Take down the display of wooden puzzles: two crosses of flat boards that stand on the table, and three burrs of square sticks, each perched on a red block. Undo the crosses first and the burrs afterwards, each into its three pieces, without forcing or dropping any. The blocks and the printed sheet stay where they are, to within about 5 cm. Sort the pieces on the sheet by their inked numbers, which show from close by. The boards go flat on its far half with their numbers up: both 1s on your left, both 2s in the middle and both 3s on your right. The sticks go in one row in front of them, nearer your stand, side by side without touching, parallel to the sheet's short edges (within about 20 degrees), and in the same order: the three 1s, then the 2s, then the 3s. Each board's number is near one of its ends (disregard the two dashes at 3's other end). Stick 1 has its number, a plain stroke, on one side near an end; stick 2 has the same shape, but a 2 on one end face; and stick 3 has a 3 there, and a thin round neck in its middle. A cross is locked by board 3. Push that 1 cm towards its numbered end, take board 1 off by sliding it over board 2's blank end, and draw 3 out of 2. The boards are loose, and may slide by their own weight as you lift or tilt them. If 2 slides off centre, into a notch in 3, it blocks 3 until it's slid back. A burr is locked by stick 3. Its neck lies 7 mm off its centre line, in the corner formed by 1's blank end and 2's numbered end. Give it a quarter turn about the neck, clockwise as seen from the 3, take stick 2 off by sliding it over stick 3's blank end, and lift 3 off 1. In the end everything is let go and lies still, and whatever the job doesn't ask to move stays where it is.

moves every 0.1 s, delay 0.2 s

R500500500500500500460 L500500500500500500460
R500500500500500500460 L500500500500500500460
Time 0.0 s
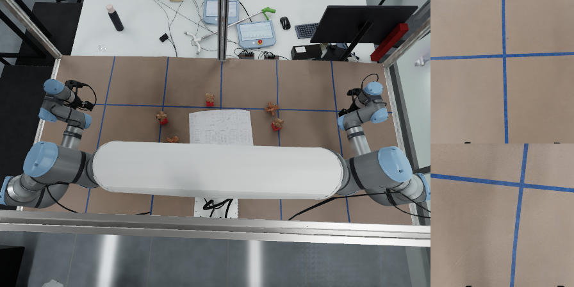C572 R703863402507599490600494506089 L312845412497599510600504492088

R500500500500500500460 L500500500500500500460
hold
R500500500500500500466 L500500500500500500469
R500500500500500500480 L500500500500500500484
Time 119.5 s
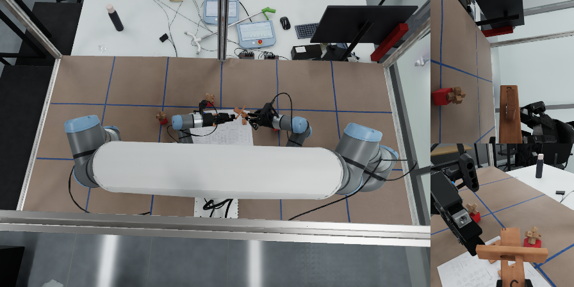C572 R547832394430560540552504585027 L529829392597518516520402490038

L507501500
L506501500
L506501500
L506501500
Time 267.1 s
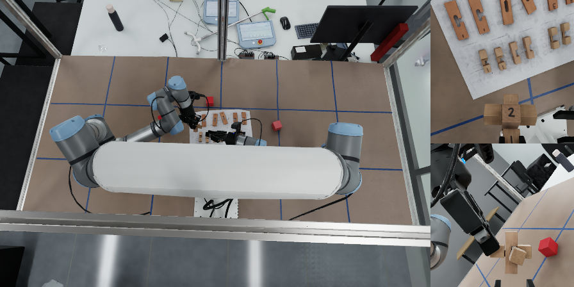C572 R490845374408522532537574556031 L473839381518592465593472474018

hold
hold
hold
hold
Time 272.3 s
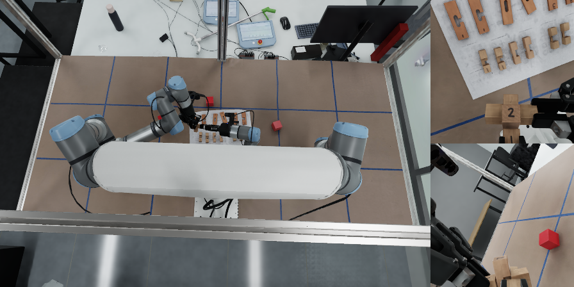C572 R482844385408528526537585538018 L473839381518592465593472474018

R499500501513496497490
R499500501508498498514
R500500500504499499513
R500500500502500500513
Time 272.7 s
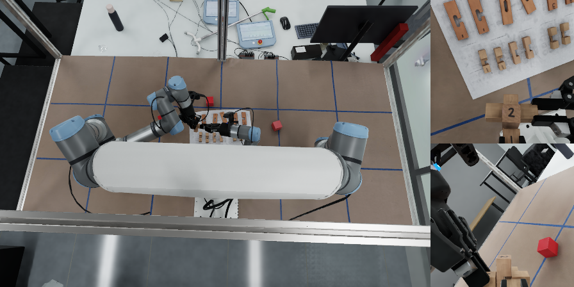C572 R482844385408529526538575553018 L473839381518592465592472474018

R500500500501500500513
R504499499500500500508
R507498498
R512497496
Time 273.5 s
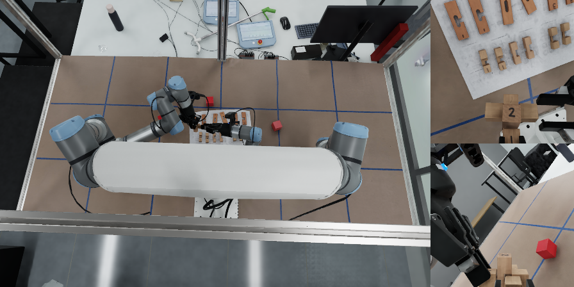C572 R484843385408528526538574556030 L473839381518592465593472474018

R498506479499505503500
R496507478499506504500
R495508477499506504500
R496507479499506504500
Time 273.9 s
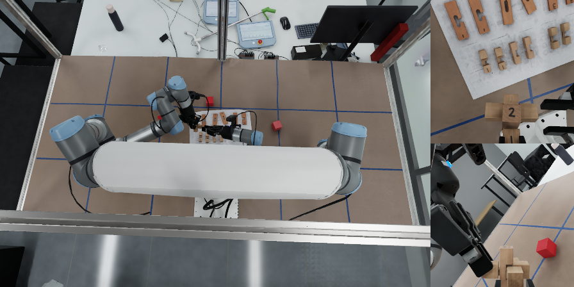C572 R485844382408527528539574555030 L473839381518592465593472474018

R493506486499504503500
R490506492499503502500
R488506497
R486505500
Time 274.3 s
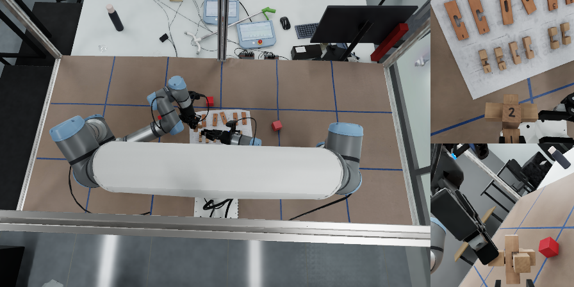C572 R484846377409524533539575553030 L473839381518592465593472474018

R486504502
R488503502
R489503502
R490503502
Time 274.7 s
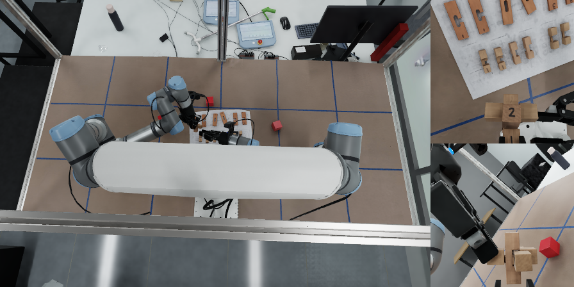C572 R481847377409523534539576552030 L473839381518592465593472474018

R490502503
R491502503
R492502503
R493502503
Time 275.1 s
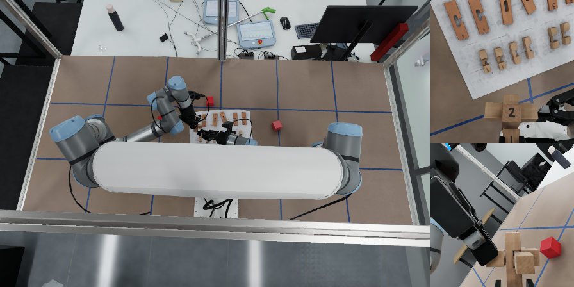C572 R479848377409523534539576552030 L473839381518592465593472474018

R493501502
R494501502
R494501501
R495501501
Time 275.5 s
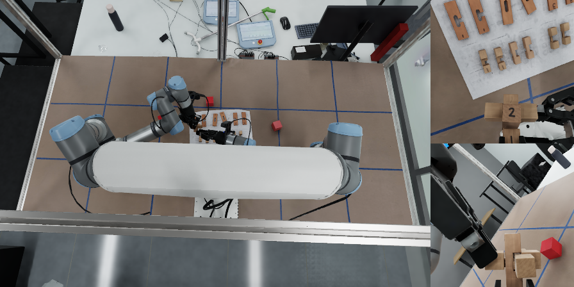C572 R477848378409523534539576552030 L473839381518592465593472474018

R496501501
R496501501
R496501501
R496501501
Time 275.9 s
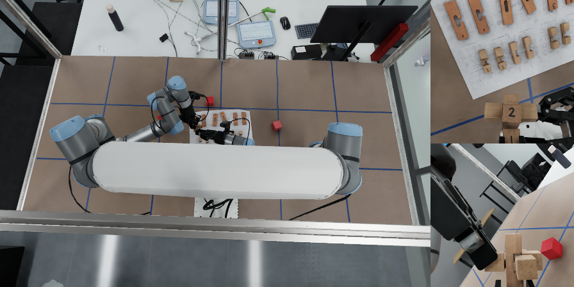C572 R476848378409523534539576552030 L473839381518592465593472474018

R496500501
R496500501
R496500501
R497500501
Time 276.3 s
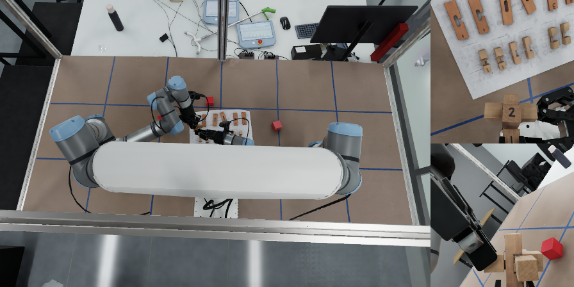C572 R475849378409523534539576552030 L473839381518592465593472474018

R498500501
hold
R499500501500500500470
R500500500500500500470
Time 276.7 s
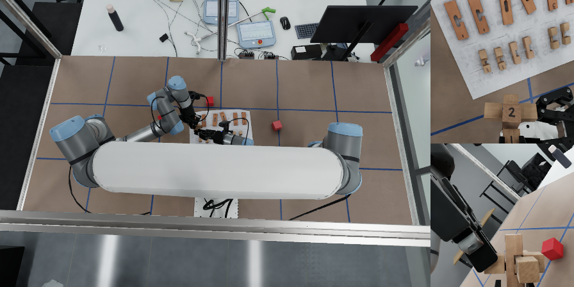C572 R475849379409523534539576552030 L473839381518592465593472474018

R500500500500500500470
hold
R501500499500500500482
R502500499500500500483
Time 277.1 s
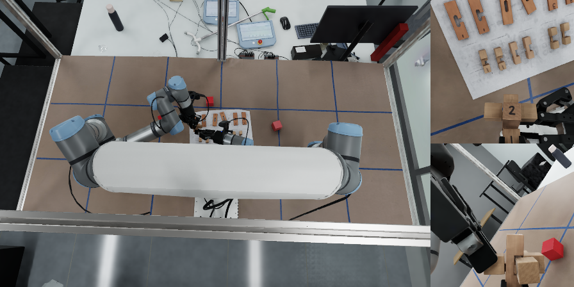C572 R474849379409523534539576552018 L473839381518592465593472474018

R502500499500500500483
R502500499
R502500499
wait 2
R500500498500501501490
R500501498501502501490
R500500498
R501501498
R502501499
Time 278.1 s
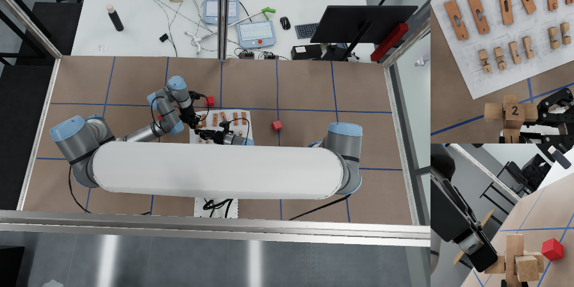C572 R475848379409523535539576552018 L473839381518592465593472474018

R503500499
R503500499
R503500498
R503500499
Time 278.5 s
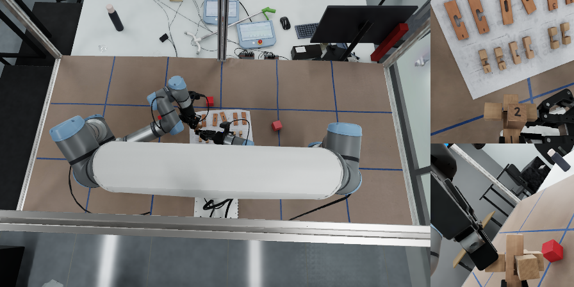C572 R475848378409522536539576552018 L473839381518592465593472474018

R503500499
R504500499
R504500499
R504499499
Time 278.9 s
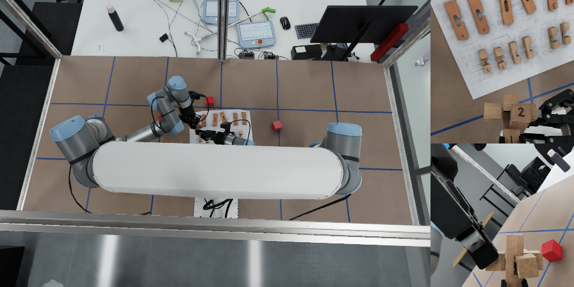C572 R476848378409522536539576552018 L473839381518592465593472474018

R503499499
hold
hold
hold
